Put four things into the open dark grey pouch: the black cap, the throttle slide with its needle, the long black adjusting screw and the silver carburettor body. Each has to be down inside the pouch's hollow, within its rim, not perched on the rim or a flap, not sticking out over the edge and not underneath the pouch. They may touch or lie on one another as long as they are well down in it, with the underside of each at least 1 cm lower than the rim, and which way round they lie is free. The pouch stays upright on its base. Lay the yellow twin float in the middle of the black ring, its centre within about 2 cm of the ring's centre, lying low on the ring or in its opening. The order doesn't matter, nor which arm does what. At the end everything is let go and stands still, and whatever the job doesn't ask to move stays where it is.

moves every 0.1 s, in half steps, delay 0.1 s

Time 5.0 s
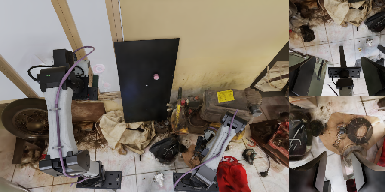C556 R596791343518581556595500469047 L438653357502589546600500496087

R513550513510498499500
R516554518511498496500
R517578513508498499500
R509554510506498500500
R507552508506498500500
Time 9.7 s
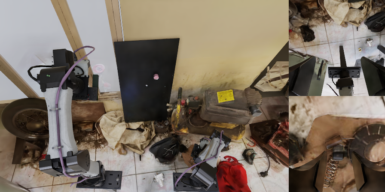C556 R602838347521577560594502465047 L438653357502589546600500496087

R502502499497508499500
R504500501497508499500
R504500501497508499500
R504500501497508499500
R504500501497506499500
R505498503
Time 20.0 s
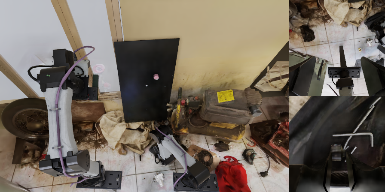C556 R539837348522577559594498467038 L438653357502589546600500496087

R497498503
R497498505
R497498505
R488486516
R478474530
R477446533
R484422522
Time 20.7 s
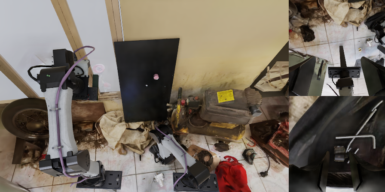C556 R537835350521577561594500467038 L438653357502589546600500496087

R497396499
R504382486495496497500
R495392472495482497500
R481406468496468501500
R469448457495454504500
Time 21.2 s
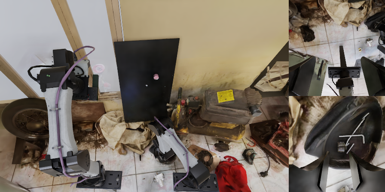C556 R536812350520577560595499470038 L438653357502589546600500496087

R464480447491444505500
R459500446492440507500
R460508441492438507500
R467516429489436504500
R476520418487434500500
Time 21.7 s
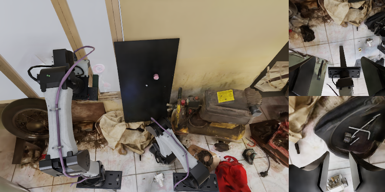C556 R530809343499579561600501501038 L438653357502589546600500496087

R477518415487434498500
R476516418487434500500
R476516418487434500500
R476516418487436498500
R479516414487434498500
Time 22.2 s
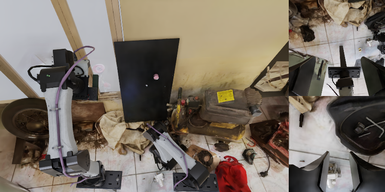C556 R525811333481582554595501532038 L438653357502589546600500496087

R480514412486434496500
R486514410486436496500
R490516409486436494500
R490516409486436496500
R491516408488436495500
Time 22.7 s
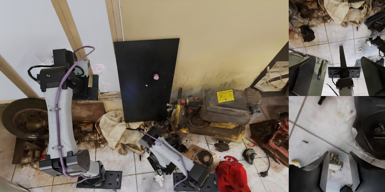C556 R519813322465584541577501564038 L438653357502589546600500496087

R493516408489436497500
R494516409491436497500
R493516412491436499500
R489516415492436501500
R488516418492436501500
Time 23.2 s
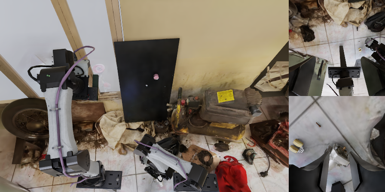C556 R515815309456586524549502587038 L438653357502589546600500496087

R487516420492436501500
R487516420492436501500
R494518418491438499500
R500522416490438495500
R506524414491438492500
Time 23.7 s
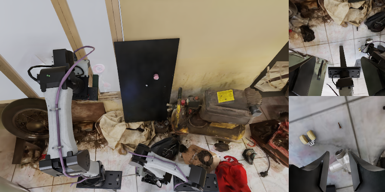C556 R507816297447585505511502599038 L438653357502589546600500496087

R510524415491436490500
R512524414490436489500
R517524417490438489500
R520524418491438490500
R519536435491452490500
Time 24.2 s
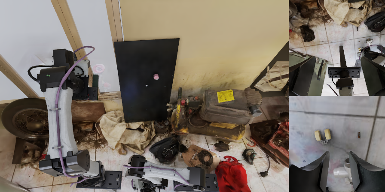C556 R504819285451586486476502597038 L438653357502589546600500496087

R520546451491466490500
R527552466491478490500
R547550470491484486500
R553546470491484484500
R547538470491486486500
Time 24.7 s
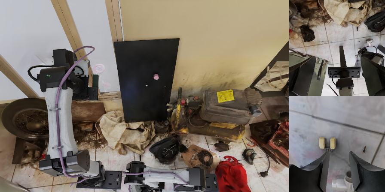C556 R500825282451585481465501594038 L438653357502589546600500496087

R539534473490486489500
R541532472490488489500
R544532473492488488500
R544532473492488488500
R546528475492488488500
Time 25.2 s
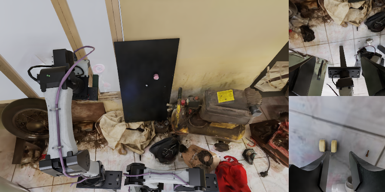C556 R499829281452585479463502593038 L438653357502589546600500496087

R546522479492490488500
R548518478492492488500
R546516479492492488500
R544516480492492488500
R544516480492492488500
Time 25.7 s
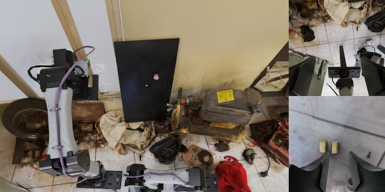C556 R500830280453585479462502592038 L438653357502589546600500496087

R539514483493492490500
R525508488494494494500
R510502493
hold
hold
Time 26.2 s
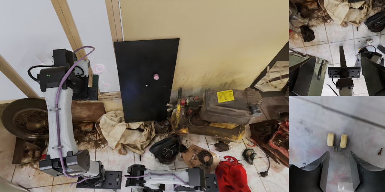C556 R505832277458587474459508591038 L438653357502589546600500496087

hold
hold
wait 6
R496504499500500500540
R495510497501500502540
R494514496500498500525
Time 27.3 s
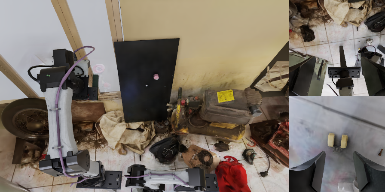C556 R504832277457586474459507591077 L438653357502589546600500496087

R499518492
R505520490
R507520489
R511522490
R512518492
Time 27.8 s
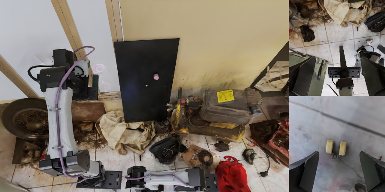C556 R502834276456586473457506590078 L438653357502589546600500496087

R511518494
R510518497
R510522497501504496500
R510524497501504496500
R511524496500504494500
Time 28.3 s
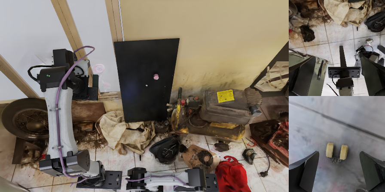C556 R502838275456585472455506589078 L438653357502589546600500496087

R512522498500506494500
R510520499500506494500
R512516498500506494500
R513512500502506493500
R513508500500506494500
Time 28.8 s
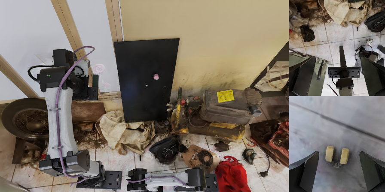C556 R502840275456585472455506589078 L438653357502589546600500496087

R511506501501506496500
R511506503501506496500
R511506503501506496500
R509504501501504496500
R503502503
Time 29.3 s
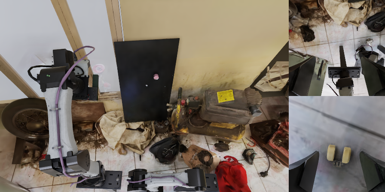C556 R503841275457586472456508589078 L438653357502589546600500496087

hold
hold
hold
hold
hold
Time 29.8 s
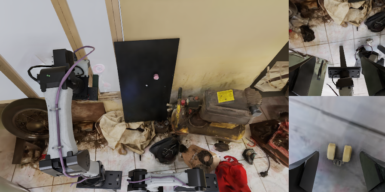C556 R504841275458587473457508590078 L438653357502589546600500496087

R496498499501500502460
R497498499501500502460
R497498499501500502460
R496498499501500502460
R496498501501500502460
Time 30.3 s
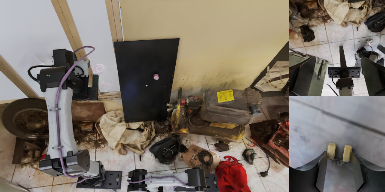C556 R504841275459587473457508590045 L438653357502589546600500496087

R496498501501500502460
hold
R496498501
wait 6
R502486499
R506476500
R515446500
R506422500
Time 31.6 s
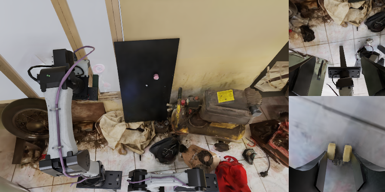C556 R507840275460588473457508590045 L438653357502589546600500496087

R481388500501500508490
R458370501500500513490
R444356503500502513490
R441352504499504511490
R466376524501518508490
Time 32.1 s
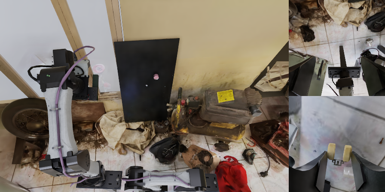C556 R509818275461588474457508590045 L438653357502589546600500496087

R500404540501534504490
R537454555499546496490
R552484563500554494490
R538500566500554500490
R544508564500554500490
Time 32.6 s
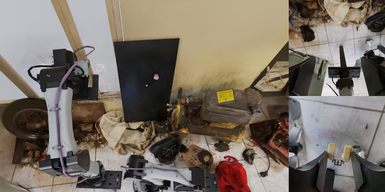C556 R510803284454587485482507598045 L438653357502589546600500496087

R559510561499554496490
R559508561498554494490
R555506560499552496490
R557508559499552496490
R560508556498550494490
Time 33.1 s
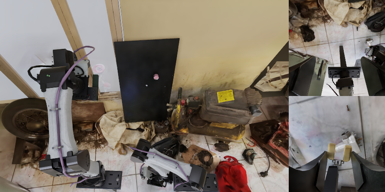C556 R519806296453588501515507599045 L438653357502589546600500496087

R565510553498550492490
R563510551496548495490
R564510549496548495490
R563512547496546495490
R561514546496544495490
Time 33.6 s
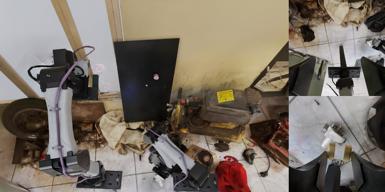C556 R530807311459589519555507583045 L438653357502589546600500496087

R565516540497542497490
R569520537497542497490
R575522524495542497490
R573522518496540499490
R573520510496540499490
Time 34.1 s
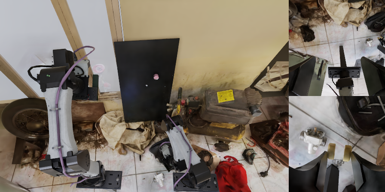C556 R542808320468589533579506561045 L438653357502589546600500496087

R572520508496538501490
R570518507497538503490
R570518507497540505490
R564518504497538505490
R561520499496538508490
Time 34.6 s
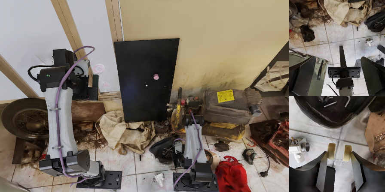C556 R559810326484589543596504529045 L438653357502589546600500496087

R559520496496538508490
R559522496494538508490
R558520498495538510490
R557520501495540510490
R559518506497542509490
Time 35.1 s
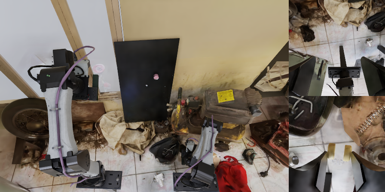C556 R575813328499588548600503497045 L438653357502589546600500496087

R563514513499546509490
R569512520501550508490
R577510524500552506490
R582508526499554504490
R584508525499554503490
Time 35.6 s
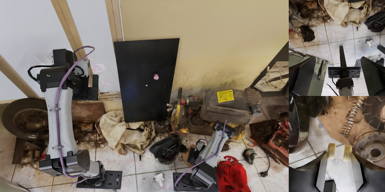C556 R587816331511587548594506467045 L438653357502589546600500496087

R585508521499556503490
R584508519499558504490
R586508519499558504490
R588506518499560503490
R590506519499560503490
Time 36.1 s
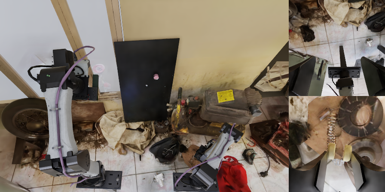C556 R604819336528586542576507436045 L438653357502589546600500496087

R590504517499560503490
R585522515497556503490
R578538515497550503490
R560540510497540503490
R524556488494526506490
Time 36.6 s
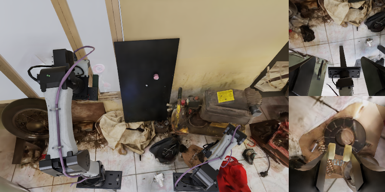C556 R622822344542583536554509416045 L438653357502589546600500496087

R489568466487518513490
R479572461485510513490
R485558467489508510490
R495544478492506507490
R499536484493506504490
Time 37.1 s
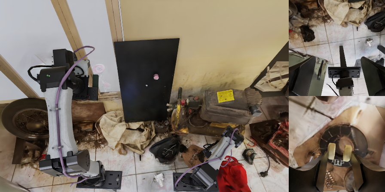C556 R622831342541585531549508413045 L438653357502589546600500496087

R496534482494506506490
R494534481494506506490
R493534477494506506490
R493534477494504506490
R493528479494504506490
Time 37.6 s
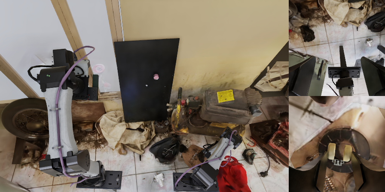C556 R622835343542585531549508413045 L438653357502589546600500496087

R493522479494504506490
R494518481494504506490
R494516481493504504490
R494516481493504504490
R492514482493504504490
